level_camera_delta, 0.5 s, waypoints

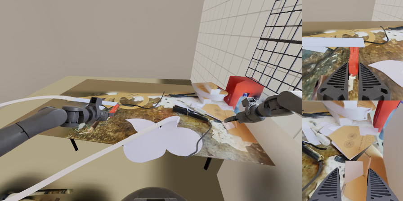R 557 536 642, 4 79 62, 100 0 -7, 85. L -277 501 674, 16 57 80, 98 -1 -19, 29. Base. Camera 599, 0 50 86, 100 -1 0

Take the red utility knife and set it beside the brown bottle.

R500500500499500500501 L452544440481484504471 B500500500
